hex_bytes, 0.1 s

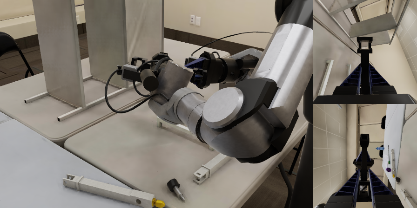R 90 408 1039, -82 -23 -53, -19 97 -13, 29. L 0 387 1009, -16 17 97, 16 -97 20, 22. Camera 640, 0 45 89, 100 0 0

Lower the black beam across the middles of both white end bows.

7FE7F881E80F809832B6C800800800800800800FFF
